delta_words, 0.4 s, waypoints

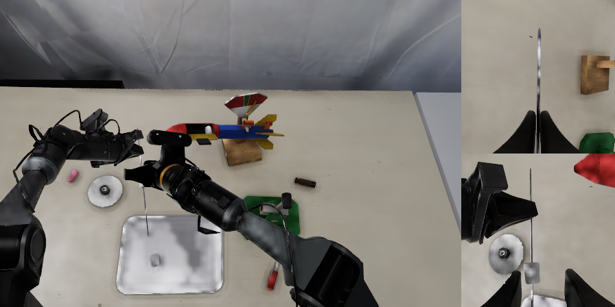R -132 713 347, -41 76 51, 91 37 18, 32. L -201 787 436, 53 76 38, 76 -62 17, 2. Camera 926, 4 88 48, 100 -4 0

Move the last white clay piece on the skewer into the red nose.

R left 18 down 31 near 15 ccw 1 tipright 1 open 1 L left 1 away 1 tipaway 0 close 2
